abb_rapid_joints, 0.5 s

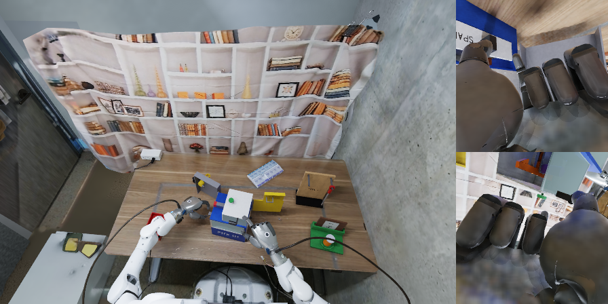R joints -88 -61 -17 -146 -53 -19 -25, 388 -36 290, 65 54 -53, -66 6 -74, 46, tips -60 -128 239, -56 -184 239, -21 -135 138, -1 -137 134, 13 -143 127. L joints 47 48 22 -83 30 -34 -5, 539 169 90, 5 -49 -87, 98 -15 14, 33, tips -65 144 218, -65 187 218, -33 154 123, -15 157 118, 1 164 112. Camera -62 9 1343, 64 3 -77, 4 -100 -1
T_ROB_R: MoveAbsJ [-88.5,-61.0,-17.5,-145.6,-52.6,-19.2,-25.5], vmax, fine, tool0;
T_ROB_R: g_MoveTo 45.7;
T_ROB_R: Set_thumb [-60.0,-128.2,239.0];
T_ROB_R: Set_index [-56.3,-184.0,239.0];
T_ROB_R: Set_middle [-20.7,-135.0,138.2];
T_ROB_R: Set_ring [-0.7,-136.7,133.8];
T_ROB_R: Set_little [13.4,-142.8,127.1];
T_ROB_L: MoveAbsJ [47.0,48.1,21.8,-82.6,30.2,-33.6,-5.2], vmax, fine, tool0;
T_ROB_L: g_MoveTo 33.4;
T_ROB_L: Set_thumb [-65.2,144.1,218.3];
T_ROB_L: Set_index [-64.9,187.5,218.5];
T_ROB_L: Set_middle [-32.7,154.0,123.4];
T_ROB_L: Set_ring [-14.6,157.3,117.7];
T_ROB_L: Set_little [1.1,163.8,112.4];

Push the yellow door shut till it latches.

T_ROB_R: MoveAbsJ [-82.4,-69.0,12.7,-150.0,-14.0,-30.6,9.6], vmax, fine, tool0;
T_ROB_R: g_MoveTo 75.3;
T_ROB_R: Set_thumb [-66.0,-116.0,238.9];
T_ROB_R: Set_index [-62.8,-198.1,239.6];
T_ROB_L: g_MoveTo 32.2;
T_ROB_L: Set_thumb [-65.5,143.8,218.3];
T_ROB_L: Set_index [-64.5,186.8,218.3];
